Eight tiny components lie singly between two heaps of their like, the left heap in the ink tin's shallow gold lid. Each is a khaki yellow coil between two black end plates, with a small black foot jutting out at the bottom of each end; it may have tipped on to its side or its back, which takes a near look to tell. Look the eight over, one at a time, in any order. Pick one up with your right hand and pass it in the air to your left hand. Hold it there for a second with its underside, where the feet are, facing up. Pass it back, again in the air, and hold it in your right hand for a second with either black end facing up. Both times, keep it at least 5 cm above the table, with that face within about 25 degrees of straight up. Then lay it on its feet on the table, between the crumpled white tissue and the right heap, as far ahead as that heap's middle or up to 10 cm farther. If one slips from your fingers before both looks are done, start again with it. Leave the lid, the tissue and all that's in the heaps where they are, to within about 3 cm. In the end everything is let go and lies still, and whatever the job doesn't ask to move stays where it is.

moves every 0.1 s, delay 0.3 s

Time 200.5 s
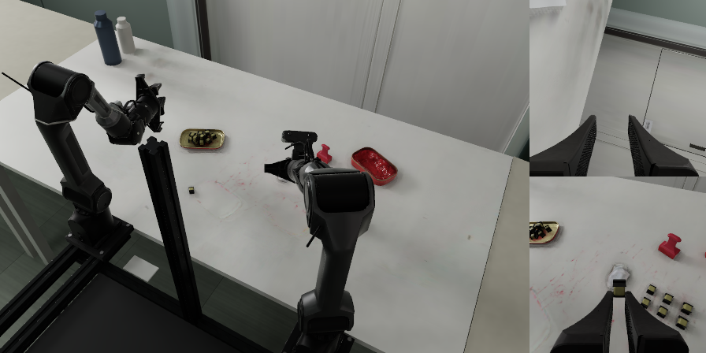C546 R522711455494574567599511497012 L424689510514516598481404519033

R508546489460524507500
R506537491473516504500
R506527493483509502500
R505516496492504500500
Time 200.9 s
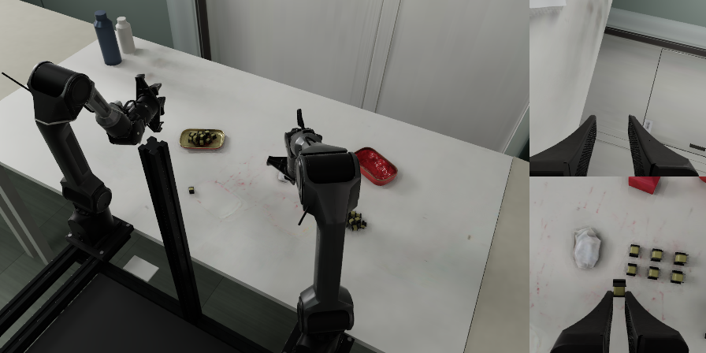C546 R524725452502597525592507462012 L424689510514516598481404519033

R504509498496503499500
R504505499497502499500
R504503499498502499500
R504502499
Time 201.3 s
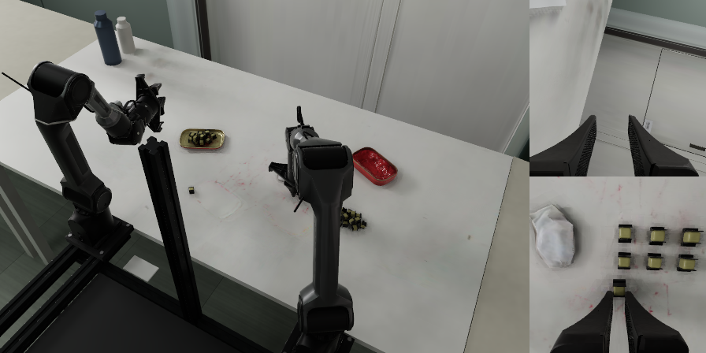C546 R525731449502599512590503456012 L424689510514516598481404519033

R504502499
R504502499
R504502499
R504501500
R504501500
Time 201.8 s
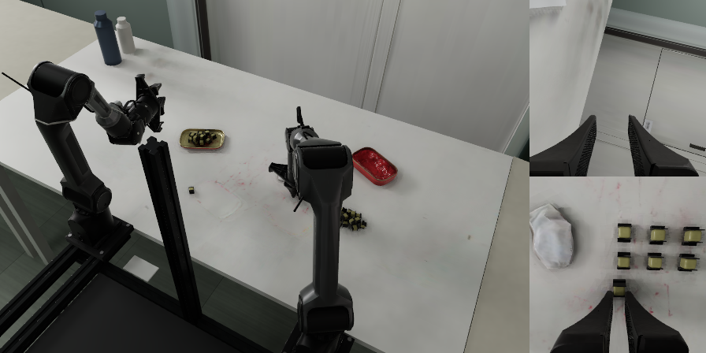C546 R525732449502599512589503455012 L424689510514516598481404519033

R503500500
R502500500
hold
hold
